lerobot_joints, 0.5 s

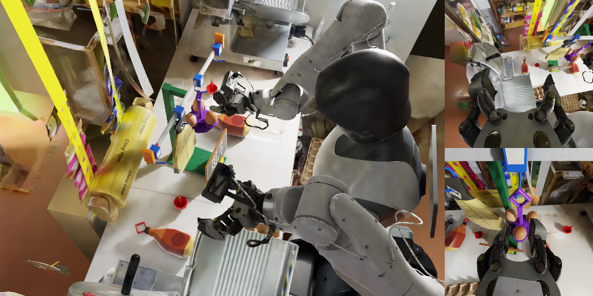R joints 81 -71 -57 -131 96 36 -36, 487 -137 273, 94 2 -34, 1 -100 -2, 39. L joints 49 46 -102 -97 -52 7 -69, 351 341 549, 81 -10 -58, -13 -99 0, 103. Camera 239 700 1335, 14 -53 -84, -97 -26 1
{"right_j1.pos": 80.8, "right_j2.pos": -70.8, "right_j3.pos": -57.4, "right_j4.pos": -130.8, "right_j5.pos": 95.9, "right_j6.pos": 35.9, "right_j7.pos": -36.0, "right_grip.pos": 32, "left_j1.pos": 49.0, "left_j2.pos": 45.9, "left_j3.pos": -101.6, "left_j4.pos": -96.7, "left_j5.pos": -51.9, "left_j6.pos": 7.1, "left_j7.pos": -68.8, "left_grip.pos": 85}

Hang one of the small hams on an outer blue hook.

{"right_j1.pos": 82.1, "right_j2.pos": -70.3, "right_j3.pos": -57.3, "right_j4.pos": -132.1, "right_j5.pos": 96.7, "right_j6.pos": 36.2, "right_j7.pos": -36.2, "right_grip.pos": 33, "left_j1.pos": 50.7, "left_j2.pos": 48.2, "left_j3.pos": -102.1, "left_j4.pos": -93.2, "left_j5.pos": -53.5, "left_j6.pos": 5.5, "left_j7.pos": -69.6, "left_grip.pos": 87}
